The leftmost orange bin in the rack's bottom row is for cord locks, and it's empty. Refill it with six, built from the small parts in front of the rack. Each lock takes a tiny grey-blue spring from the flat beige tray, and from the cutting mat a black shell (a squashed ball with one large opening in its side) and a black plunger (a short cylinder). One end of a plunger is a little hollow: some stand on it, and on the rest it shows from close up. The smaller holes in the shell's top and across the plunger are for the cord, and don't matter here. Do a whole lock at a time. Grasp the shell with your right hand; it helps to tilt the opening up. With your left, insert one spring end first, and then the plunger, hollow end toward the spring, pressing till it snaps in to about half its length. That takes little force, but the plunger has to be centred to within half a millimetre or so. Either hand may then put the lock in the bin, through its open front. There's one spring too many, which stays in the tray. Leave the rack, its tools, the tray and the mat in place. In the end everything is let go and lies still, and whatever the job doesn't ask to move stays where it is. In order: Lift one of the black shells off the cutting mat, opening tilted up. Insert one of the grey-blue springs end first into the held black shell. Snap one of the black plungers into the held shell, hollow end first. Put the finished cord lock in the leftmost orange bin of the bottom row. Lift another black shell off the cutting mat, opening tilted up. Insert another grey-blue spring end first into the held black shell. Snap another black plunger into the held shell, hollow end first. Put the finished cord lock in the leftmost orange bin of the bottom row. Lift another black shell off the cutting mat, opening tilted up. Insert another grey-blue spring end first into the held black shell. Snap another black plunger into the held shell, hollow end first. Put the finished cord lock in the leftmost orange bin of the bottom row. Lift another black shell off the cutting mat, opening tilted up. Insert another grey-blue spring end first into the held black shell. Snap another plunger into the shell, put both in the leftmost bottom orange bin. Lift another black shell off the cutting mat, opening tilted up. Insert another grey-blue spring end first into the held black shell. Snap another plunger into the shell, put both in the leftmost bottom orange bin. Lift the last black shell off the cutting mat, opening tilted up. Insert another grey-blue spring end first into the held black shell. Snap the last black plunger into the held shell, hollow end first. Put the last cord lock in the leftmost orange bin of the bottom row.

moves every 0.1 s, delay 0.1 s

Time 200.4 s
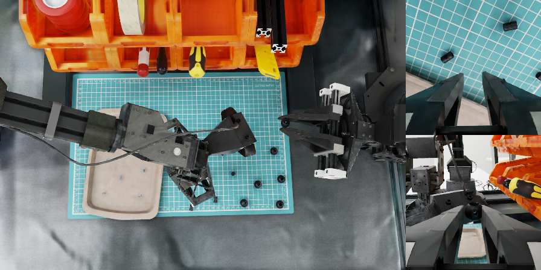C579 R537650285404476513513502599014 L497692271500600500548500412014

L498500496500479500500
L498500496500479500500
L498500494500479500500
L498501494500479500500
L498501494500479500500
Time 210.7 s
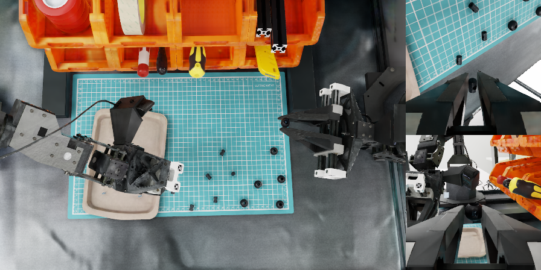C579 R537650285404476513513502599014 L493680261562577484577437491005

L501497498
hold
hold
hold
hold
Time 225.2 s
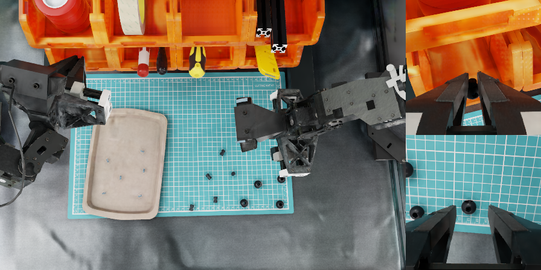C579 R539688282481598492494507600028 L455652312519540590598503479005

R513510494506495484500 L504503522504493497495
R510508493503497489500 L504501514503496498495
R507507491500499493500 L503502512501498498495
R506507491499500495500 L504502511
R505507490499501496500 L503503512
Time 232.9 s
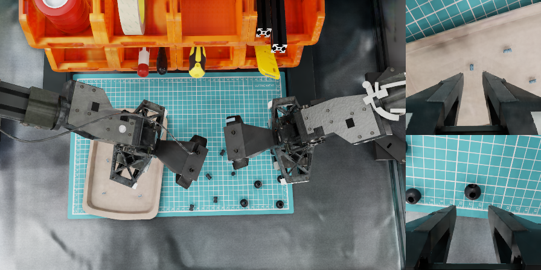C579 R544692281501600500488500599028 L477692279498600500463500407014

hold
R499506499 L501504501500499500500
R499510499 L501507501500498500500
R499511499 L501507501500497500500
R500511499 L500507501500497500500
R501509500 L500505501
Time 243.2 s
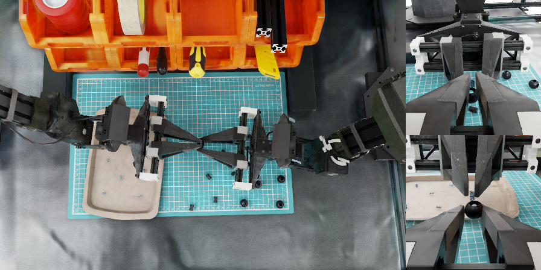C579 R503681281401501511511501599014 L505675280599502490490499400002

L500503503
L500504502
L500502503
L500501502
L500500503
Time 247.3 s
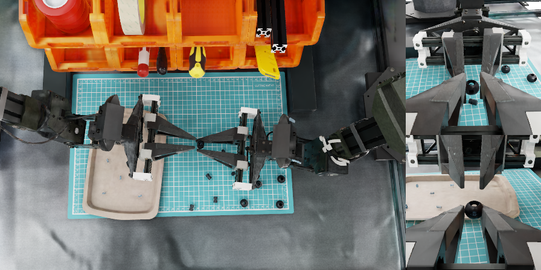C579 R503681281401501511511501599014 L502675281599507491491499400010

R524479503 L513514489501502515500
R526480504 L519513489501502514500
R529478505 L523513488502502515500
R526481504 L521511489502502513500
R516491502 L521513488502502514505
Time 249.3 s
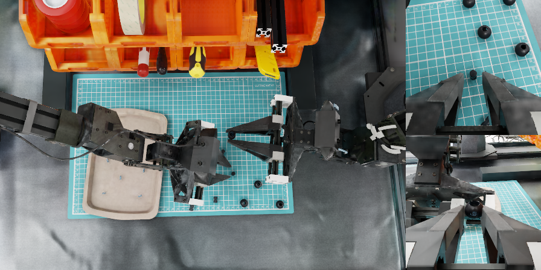C579 R516668283401500511511501599014 L519691269580559487485499401014

L503500500
L503500500
L502501499
hold
hold
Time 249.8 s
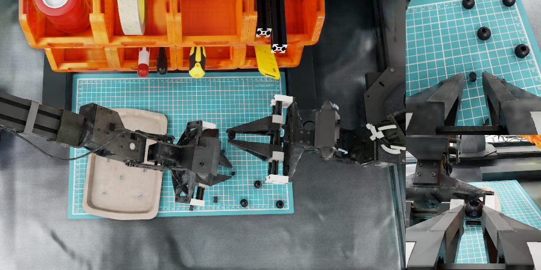C579 R517668283401500511511501599014 L520691269579559487485499401014

hold
hold
L502503500
L504506499
L504509500
L505507500
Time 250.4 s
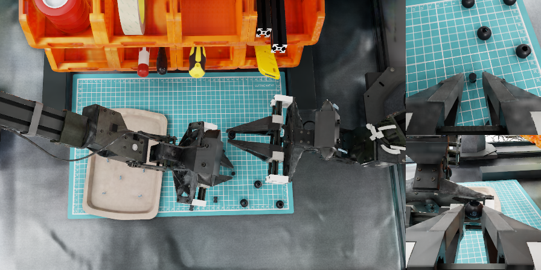C579 R517668283401500511511501599014 L521693268579560487484499401014

L503504499
L503504499
L504505499
L504506500
L503503500
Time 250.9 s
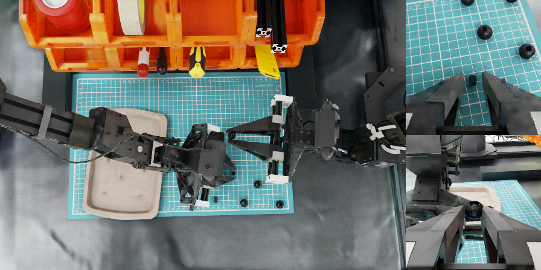C579 R517668283401500511511501599014 L522696268579560487484499401014

hold
hold
hold
hold
hold
hold
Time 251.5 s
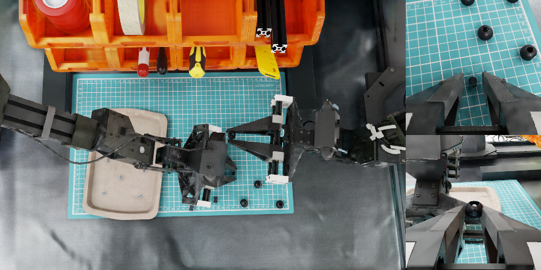C579 R517668283401500511511501599014 L523696268579559487484499401014

hold
L500499501500500500485
L500499500500500500485
L499500500500500500495
L500499500500500500495
L499500500500500500495
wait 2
R488510498 L496489502500500499495
R488510498 L496489502
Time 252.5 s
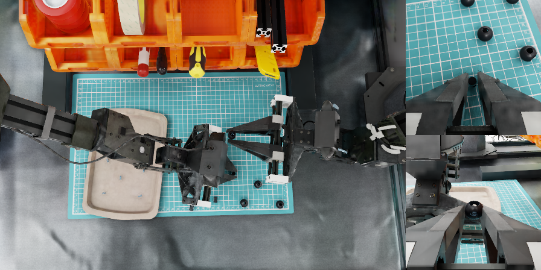C579 R516669283401501511511501599014 L523696268580559487484499401006

R491505500 L497490502
R495499502 L498493502
R496497502 L498496502
R496497502 L498495502
R496498502 L498495502
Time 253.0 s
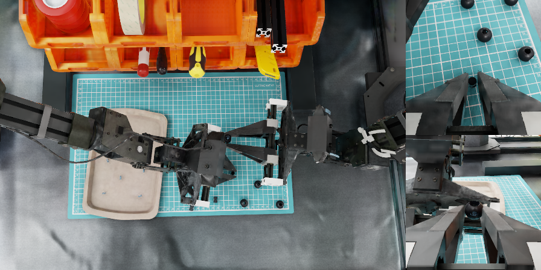C579 R515672282401502510510499600014 L522695268580559487484499401006

R498499502 L499496502
R498499501 L500497502
L500499502
L500499502
L499501501
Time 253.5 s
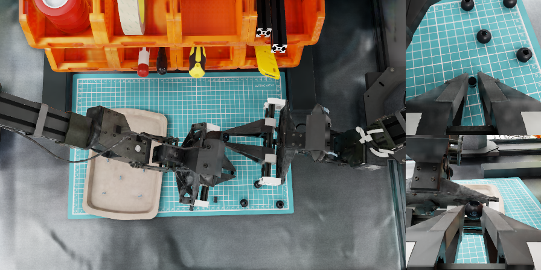C579 R514671283401501511511500599014 L522693268580558487484499401006

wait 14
L486497502500500502495
L472494505501500504495
L472495505501500504495
L473489508
L472483512501499502495
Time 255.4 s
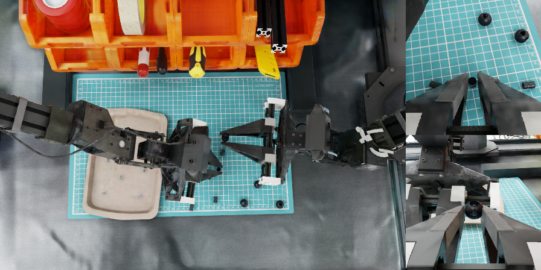C579 R514671283401501511511500599014 L514691270578561487485499401006

L474481514
R493506499501500499490 L477479517500497501495
R488512498 L481478517500497500495
R486514499502500499490 L484481516
R487512499 L487486513501498500495
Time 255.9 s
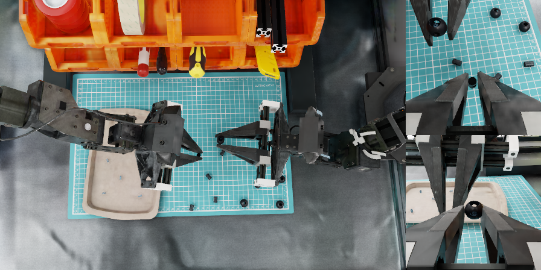C579 R511674282401502510510500599014 L505679276579560490488499401006

R492506500 L491494508
R492506499501500500490 L498499504
R491507499 L503502502
R491508500 L506502503
R492507500 L508500503
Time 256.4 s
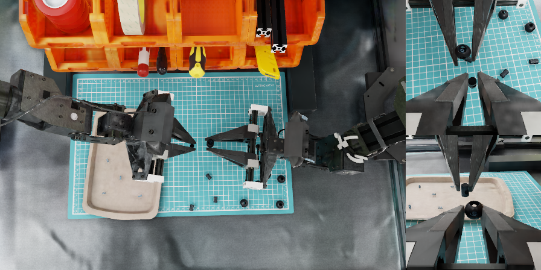C579 R507677281401502510510499599014 L502675279580560491489500401006

R493505500 L508499502500499500495
R493504500501500500490 L508500502
R494504500 L508502501
R494505500 L508502501
R496503500 L506503501
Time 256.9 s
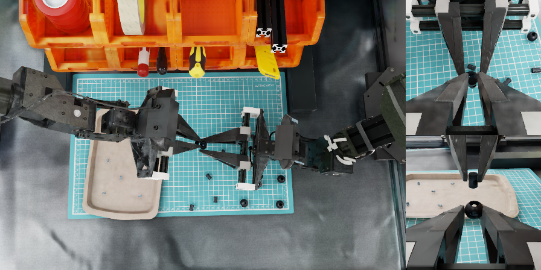C579 R504681281401503510510499600014 L504673280581559492491499400006

R498501500 L504506501
R499499501 L504506500
L503507500
R499499501 L503507500
L503507500
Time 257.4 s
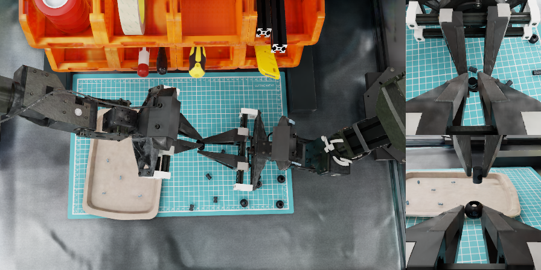C579 R503681280401503510510499600014 L505672280581559492490500400006

L503506500
L501504500
L501502500
L500502500
hold
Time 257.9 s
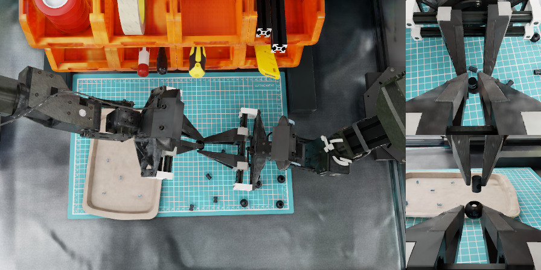C579 R503681281401503510510498599014 L506674280580560492490500400006

hold
hold
L501502499
L503504497
L503504497
L502504497
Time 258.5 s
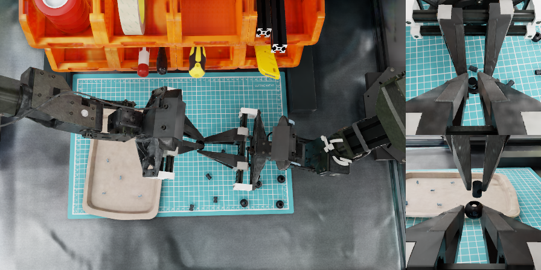C579 R503681281401503510510498599014 L506675280580560492491499400006

L501502496
L500500496
L500500496
L500499496
L500499496
L500500496
L500500497
L500500498
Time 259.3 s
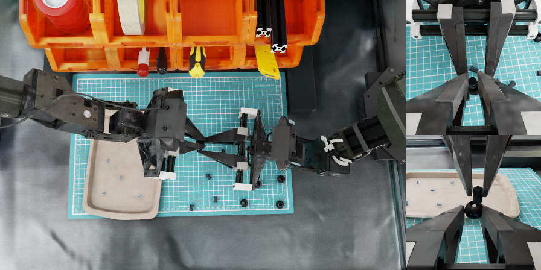C579 R503681281401503510510498599014 L507676280580560493491500400006

hold
hold
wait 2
L499501499
L499501499
L499502500
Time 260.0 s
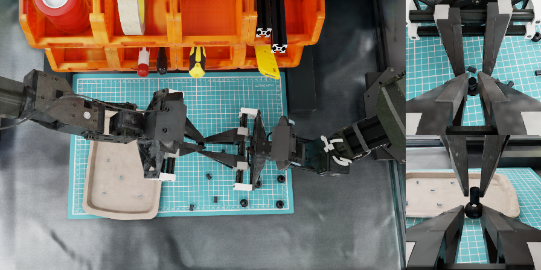C579 R503681281401503510510498599014 L507676280580560492490500400006

L498504501
L498505500
L498505501
L497505500
L496505500
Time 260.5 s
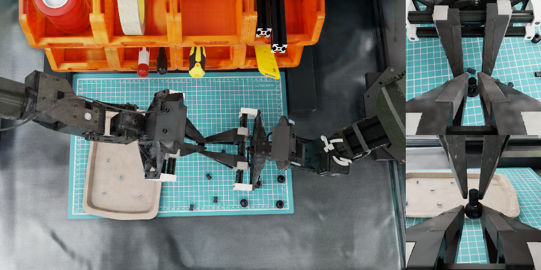C579 R503681281401503510510498599014 L507676280580559492490500400006

L496505500
L496505501
L496505501
L496506501
L496505501
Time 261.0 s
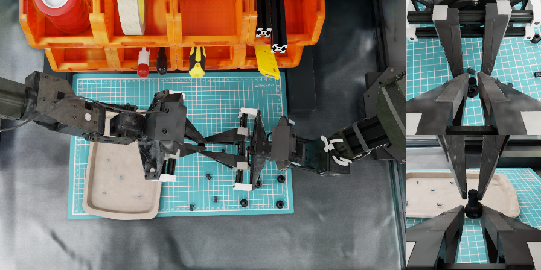C579 R503681281401503510510498599014 L507676279581559492490500400006

L496504501
L497504501
L497504501
L497504500
L498502500
L498503500
L498502500
L498502500
L498502500
L499502500
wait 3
L499501501
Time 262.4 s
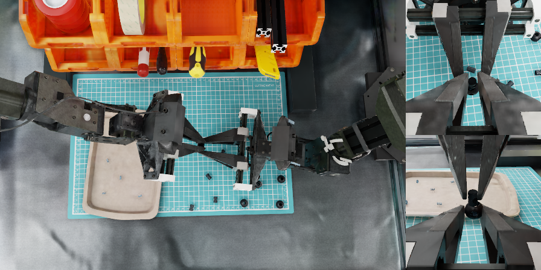C579 R503681281401503510510498599014 L506677280581559492490500400006

L499501502
L499502503
L500501504
L500501505
L500501506
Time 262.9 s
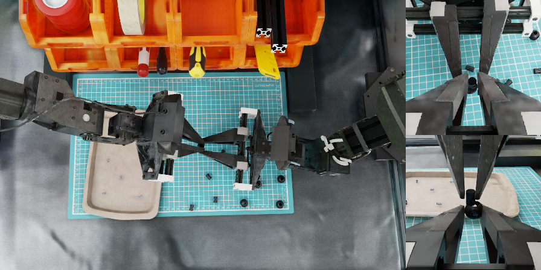C579 R503681281401503510510498599014 L506677279580559491490500401006

L500501506
L500501506
L500500506
L499501506
L499501506
L499501505
L500501505
L500501505
L500501505
L500501505
L500501505
L500501505
L500501505
L500501505
L500501505
L500501505
L500501505
L500499504
L501496502
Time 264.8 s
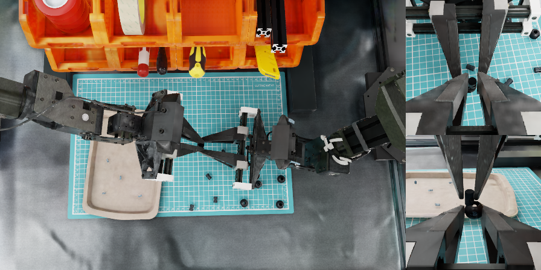C579 R503681281401503511511498599014 L506677280580559491490500401006

L501494502
L501492501
L502493502
L503494502
L504494502
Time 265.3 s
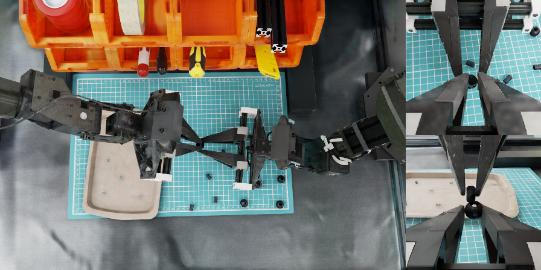C579 R503681281401503510510498599014 L505677280579561492490499400006

L504493502
L504493502
L504493502
L504494502
L504494502
L504494502
L504495501
L503495500
L503495499
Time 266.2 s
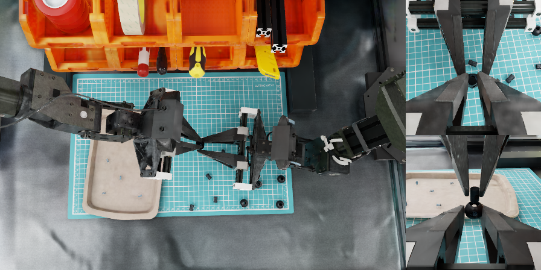C579 R503681281401502510510498599014 L505677280579561492491500400006

L503496498
L502496498
L501498499
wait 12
L502500499
L502501498
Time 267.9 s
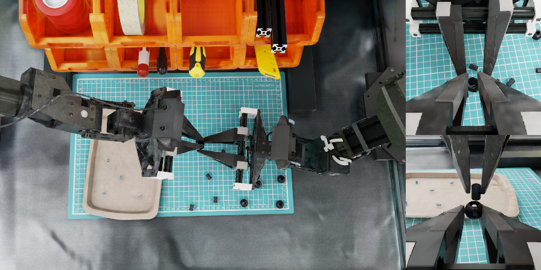C579 R503681281401503510510498599014 L506675280580560492491500400006

L502502498
L500503499
L500503499
L500504500
L500504500
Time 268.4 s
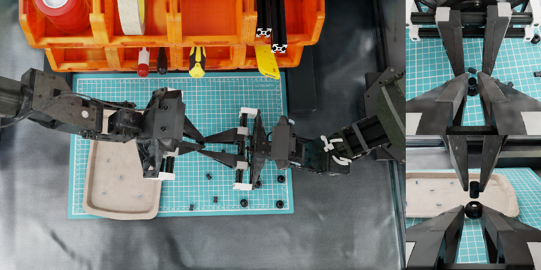C579 R503681281401503510510498599014 L506675280580559492491499400006

L500504500
L499505500
L500504500
L499503500
L499502500
hold
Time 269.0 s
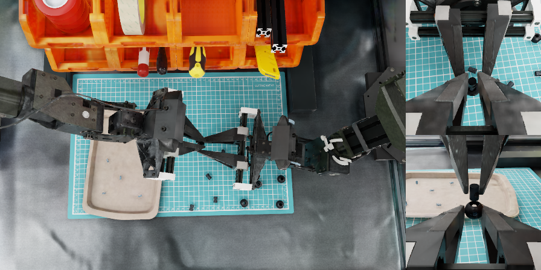C579 R503681281401503510510498599014 L506675280580560492491500400006

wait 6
L500502501
L499504501
L499505501
L499505501
L498505501
L498505501
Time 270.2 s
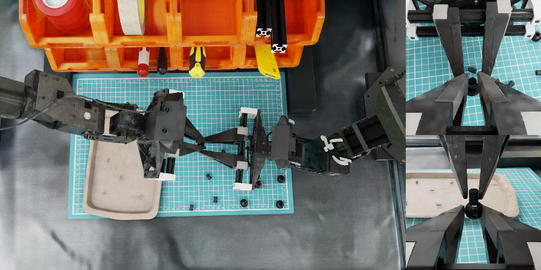C579 R503681281401503510510498599014 L507676280580559492490500401006

L497505501
L496505501
L496504501
L496504501
L496504501
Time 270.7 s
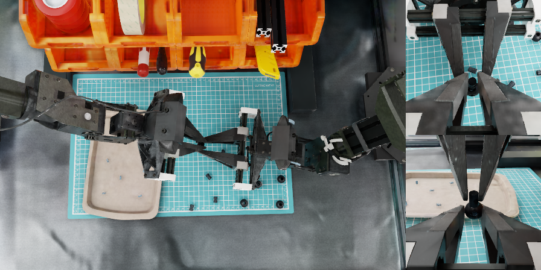C579 R503681281401503510510498599014 L507677280580559492490500401006

L496505501
L497504501
L497505501
L497504500
L498504501
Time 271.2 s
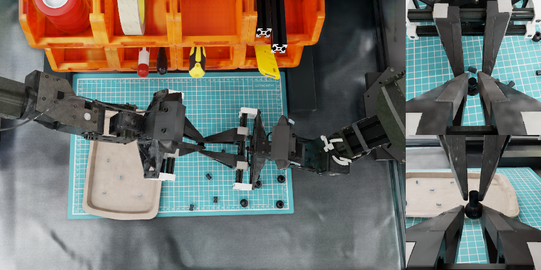C579 R503681281401503510510498599014 L507677280581559492490500400006

L498503501
L498503501
L499502500
L499502501
hold
hold
L499502500
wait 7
L499501501
L499501501
L499501502
L499502503
L499502504
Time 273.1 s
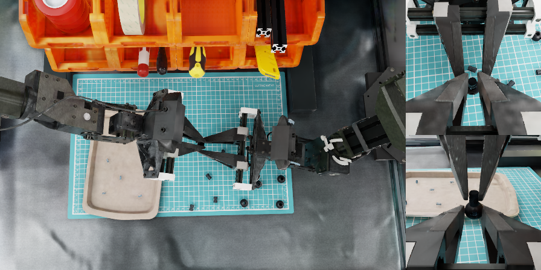C579 R503681281401503510510498599014 L506677280581559492490500400005

L498502504
L498502504
L498501503
L499501503
R501502499 L499499502
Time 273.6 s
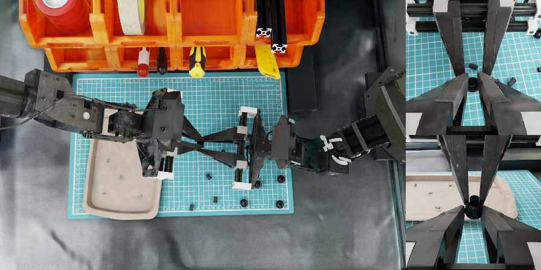C579 R503681281401501511511498599014 L506677281580559492490500400005

R501503499 L499499502
R501503499 L499500502
R501503498 L500499502
R501503498 L499499501
R501502499 L499499502
R501503499
R501503498 L499499502
R501503499
R501503499
R501503499
R501502499
R501503498
R501503499
R501503498
R501502499
R501502499 L499499502
R501503498
R501502499500508498490 L499501502
R501502499500517498490 L499502502
R501503497499521498490
R501503497499523499490 L499501499
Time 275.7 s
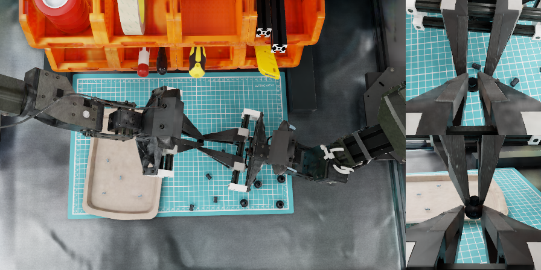C579 R503681282403502524524497597014 L506677281580559492491500400005

R501503496499523499490 L499502499
R501503496499523500490 L499502499
R501503496499523500490 L499501499
R501503496499523500490 L499502499
R501502496499522500490 L499501499
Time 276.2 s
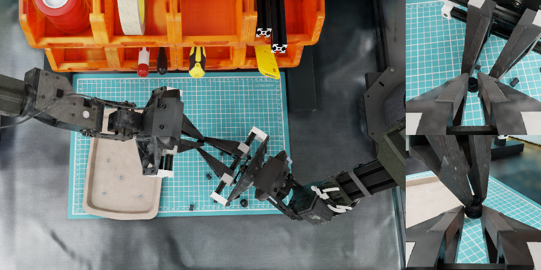C579 R503681283418502557557497582014 L506677281581559492491500400005

R501502496499522500490 L499501499
R501502496499514500490 L499501499
R501502496499506500490
R500502496
R500502495
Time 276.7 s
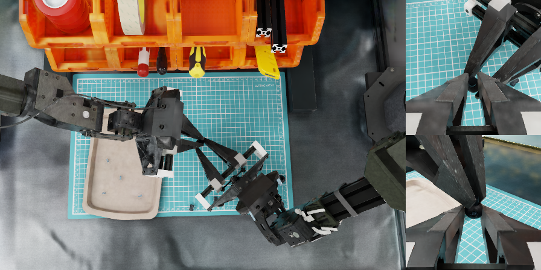C579 R503681283433503575575498567014 L506678281580559492491500400005

R500502495
R500501496
R501501496
R501501497
R500501498
R501501497
R501501497
R500501498
R501501497
R501501497
R500501498
R500501497
R501501497
R501501498
R500501498500499500515
R500501498500499500515
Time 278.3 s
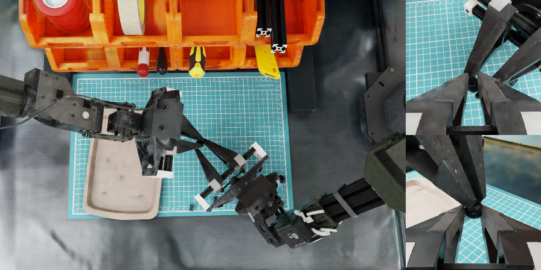C579 R503681282434503575575498566015 L506678281580559492490500400005

R500501498500499500511
R499502501 L505494500500500497495
R499502504 L506492500500500496495
R499502504 L505493500
R499502503 L503495500
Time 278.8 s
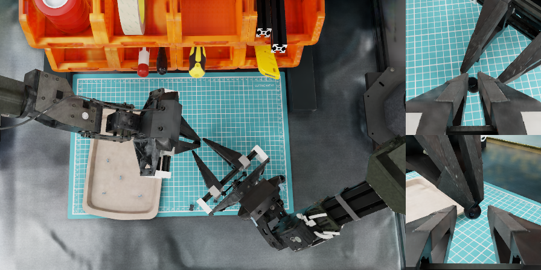C579 R504681281433502574574498567027 L504680281579560492490500400006

R499501503 L503495499
R499501503 L503495500
R506500495501494495500 L491489492498500501495
R512499487503487490500 L480483485497500503495
R510495486502489493500 L481484485498501503495
